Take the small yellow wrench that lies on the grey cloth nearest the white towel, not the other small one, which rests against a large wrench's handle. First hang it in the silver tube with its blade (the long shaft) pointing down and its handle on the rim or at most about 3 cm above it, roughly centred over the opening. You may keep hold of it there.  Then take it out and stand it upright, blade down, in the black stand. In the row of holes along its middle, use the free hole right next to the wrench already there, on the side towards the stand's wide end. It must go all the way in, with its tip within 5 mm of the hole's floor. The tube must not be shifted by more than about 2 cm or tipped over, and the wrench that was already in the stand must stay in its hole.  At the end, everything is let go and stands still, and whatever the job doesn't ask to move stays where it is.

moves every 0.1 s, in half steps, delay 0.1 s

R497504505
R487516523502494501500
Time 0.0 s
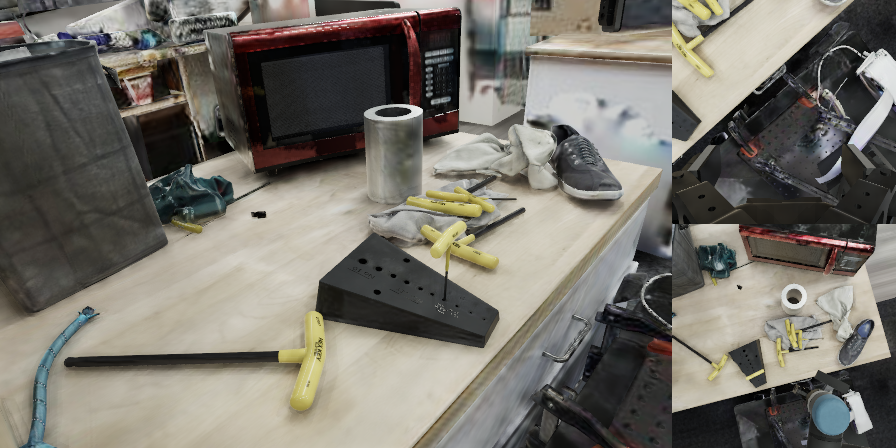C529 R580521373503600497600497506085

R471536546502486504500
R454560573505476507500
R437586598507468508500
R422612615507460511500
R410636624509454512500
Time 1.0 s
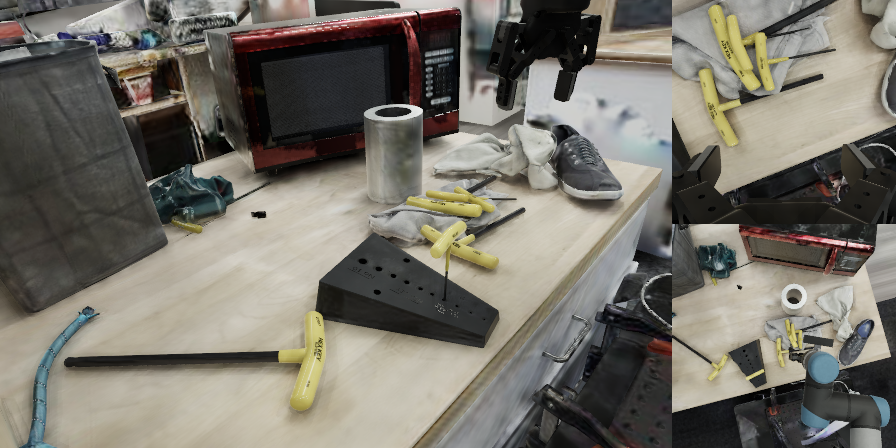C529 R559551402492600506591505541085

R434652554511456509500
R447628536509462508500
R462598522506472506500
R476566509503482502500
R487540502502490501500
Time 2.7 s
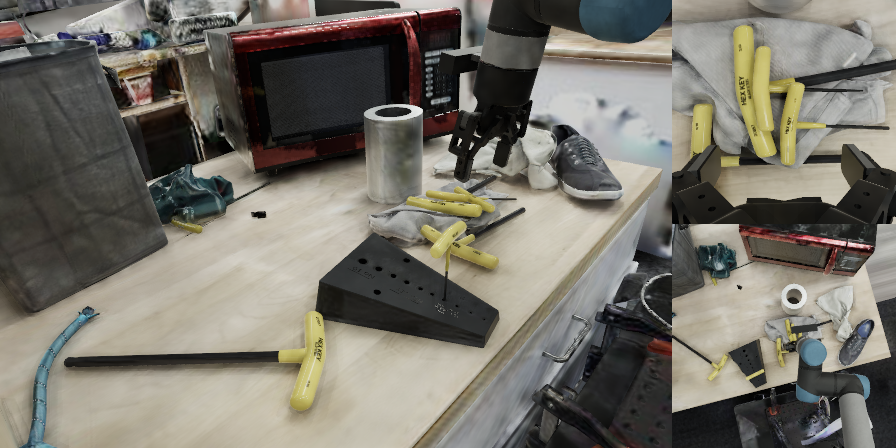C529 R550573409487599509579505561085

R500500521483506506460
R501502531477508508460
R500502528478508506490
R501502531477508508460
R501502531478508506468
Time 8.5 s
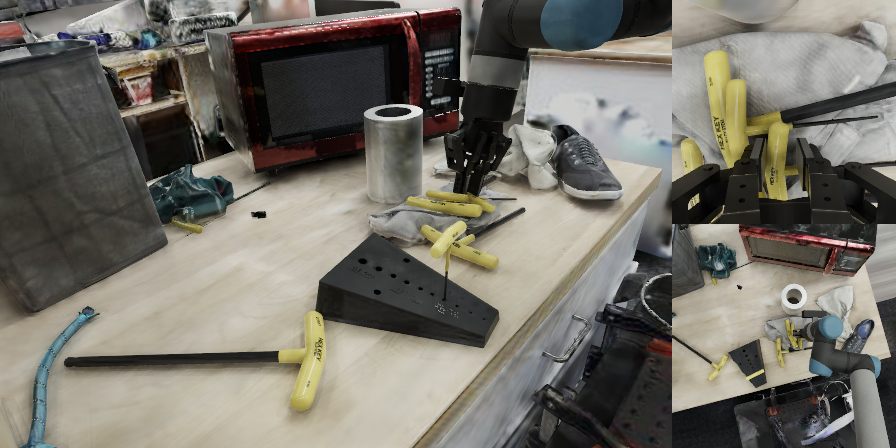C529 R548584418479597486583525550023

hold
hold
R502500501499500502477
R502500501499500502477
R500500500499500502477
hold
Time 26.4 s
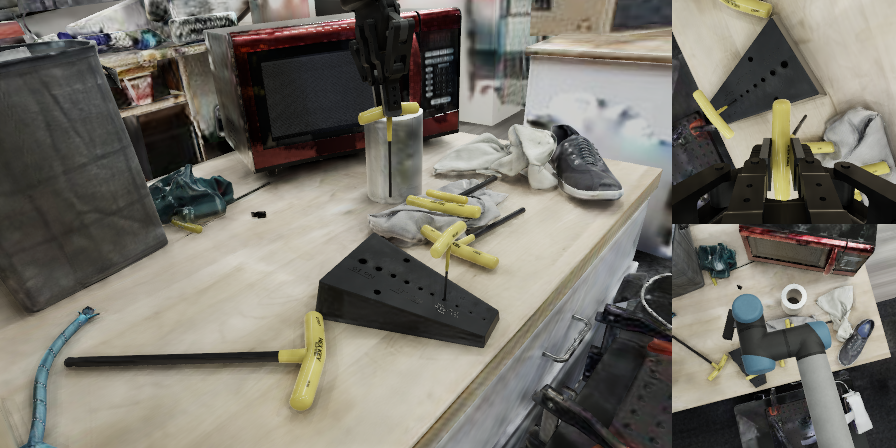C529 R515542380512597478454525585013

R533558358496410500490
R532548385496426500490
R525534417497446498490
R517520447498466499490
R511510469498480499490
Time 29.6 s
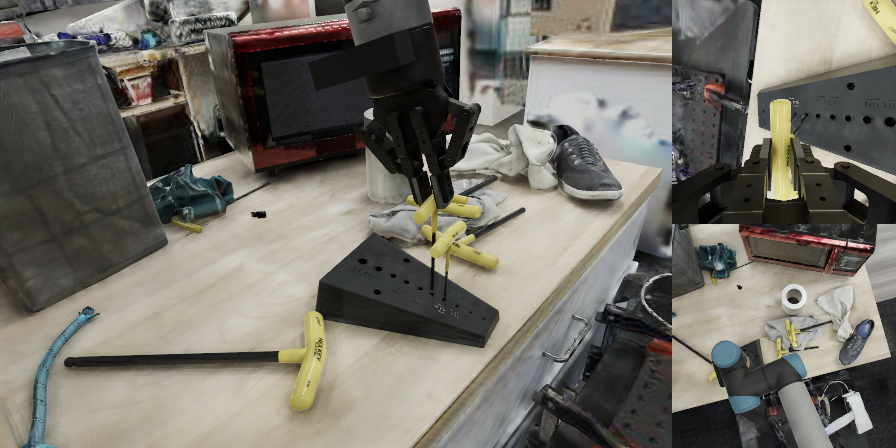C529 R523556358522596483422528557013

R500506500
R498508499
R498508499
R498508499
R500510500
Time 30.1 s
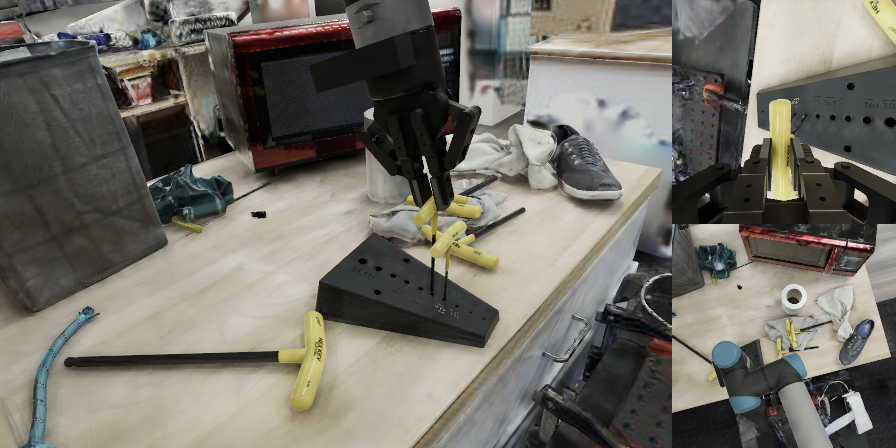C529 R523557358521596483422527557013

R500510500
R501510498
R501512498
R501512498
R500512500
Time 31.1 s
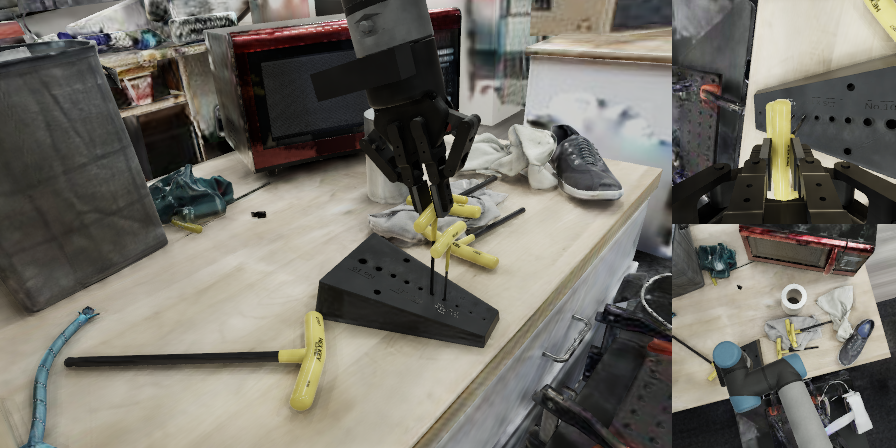C529 R523559358521596483422527557013

R501512498
R501512498
R500514500
R498514499
R498512499
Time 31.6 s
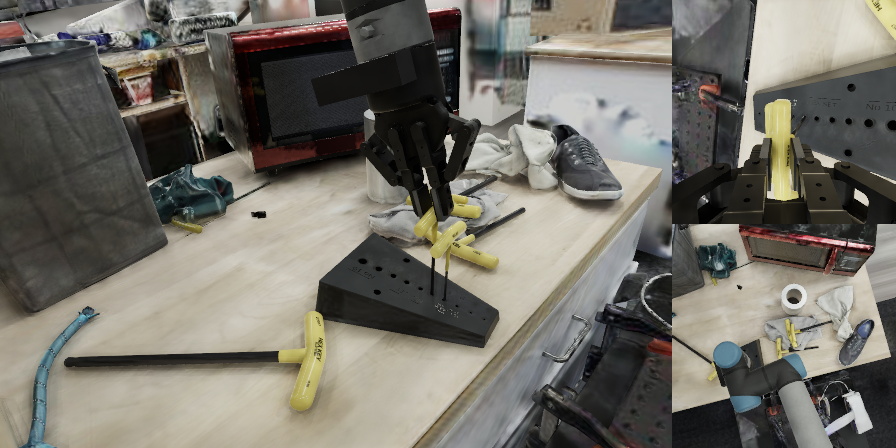C529 R523560358521596483422527557013

R498512499
R501512498
R501512498
R501514498
R501514498
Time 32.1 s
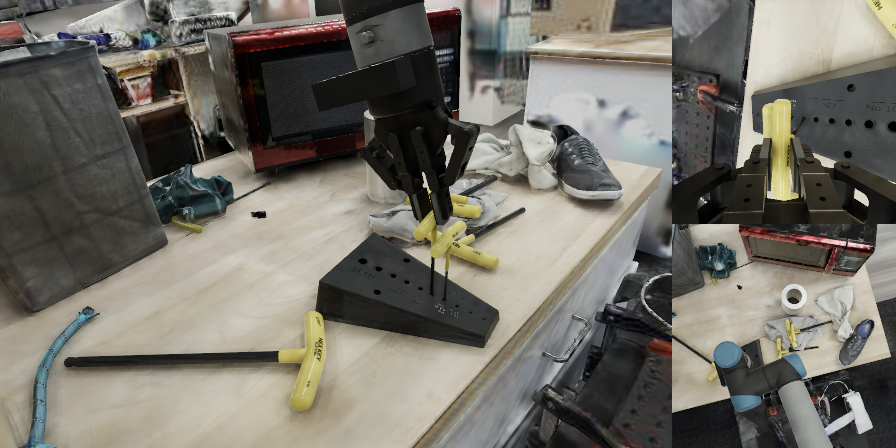C529 R523561358521596483422527557013

R500514500
R498512499
R498512499
R498512499
R501512498
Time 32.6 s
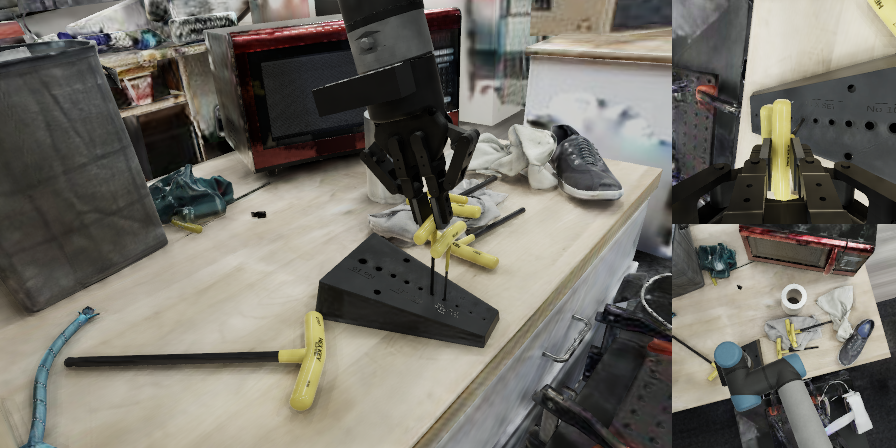C529 R523563358521596483422527557013

R501512498
R501514498
R501512498
R500510500
R498508499
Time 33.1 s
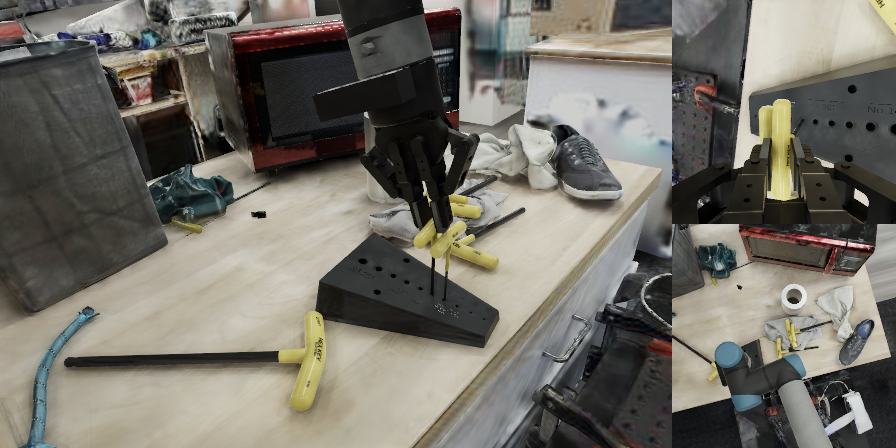C529 R523564358521596483422527557013

R498506499
R498506499
R500506500
R500504500
hold
R500500500
hold
R500498500
R500496500
R500494500
R500494500
R500494500500500500514
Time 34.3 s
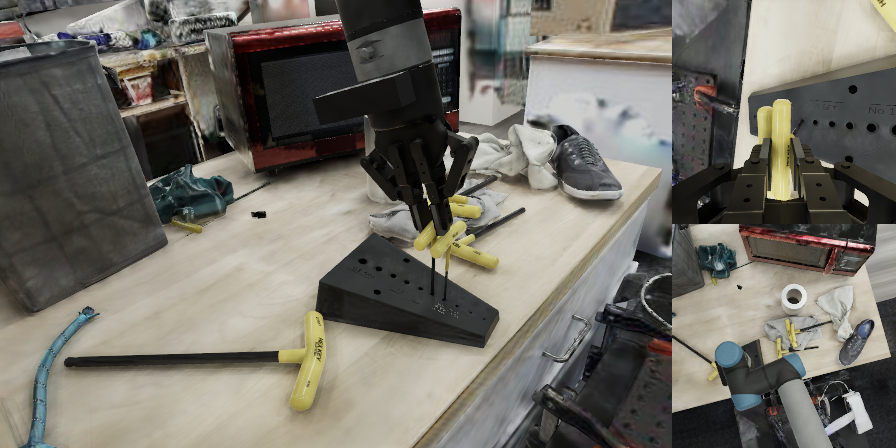C529 R523564358522596483422528557013

R500494500500500500511
R500496500500500500511
R499496502500500500511
R499496502
R499496502
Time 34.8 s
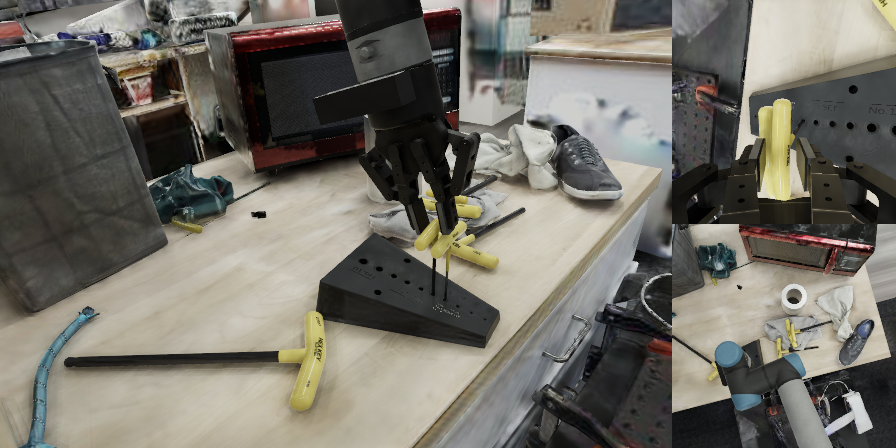C529 R523564358522596483422528557024

hold
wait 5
R493468505
R484434512
R477402517
R472380521
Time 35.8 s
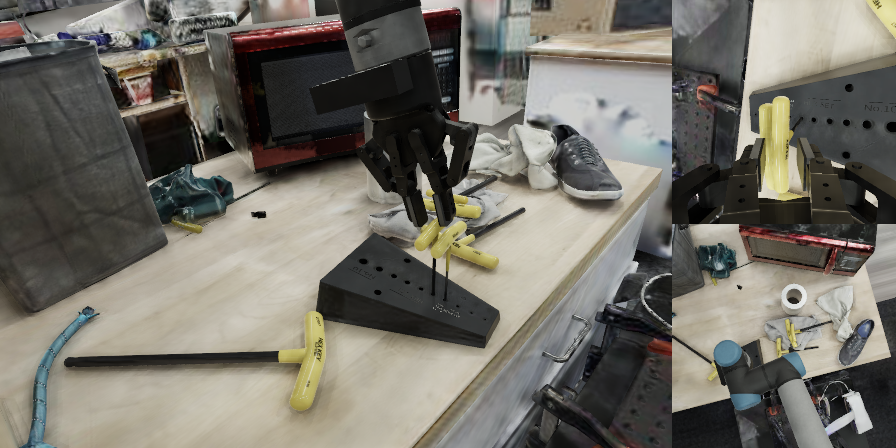C529 R522559359522596483422528557024

R479402516
R485430510
R493460505
R496480502
R497490501
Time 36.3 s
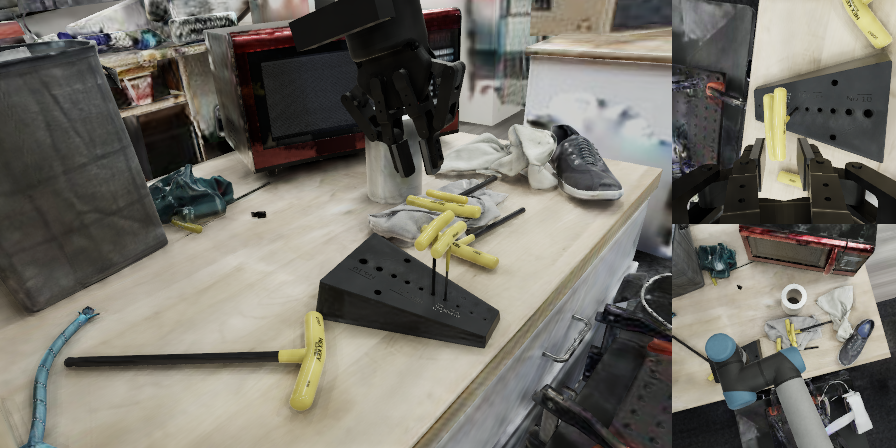C529 R519547361522596483422528557024

R500496500
hold
hold
hold
hold
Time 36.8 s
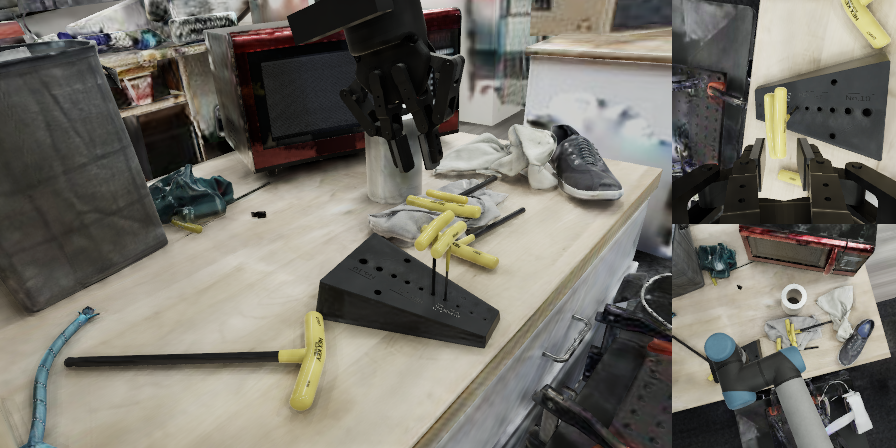C529 R519547361522596483422528557024

hold
hold
hold
hold
hold
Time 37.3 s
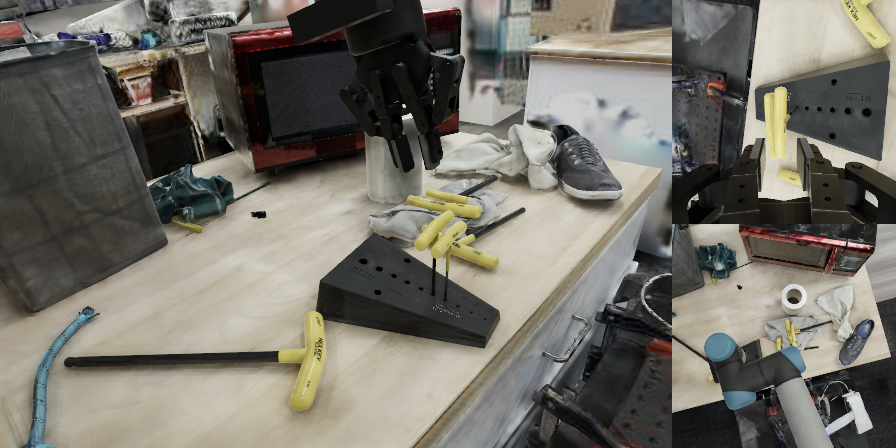C529 R519547361522596483422528557024

hold
hold
hold
hold
hold
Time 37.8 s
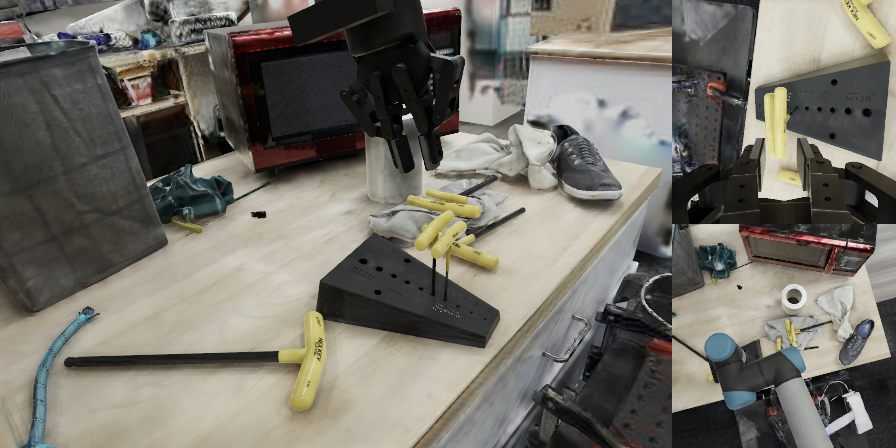C529 R519547361522596483422528557024

done
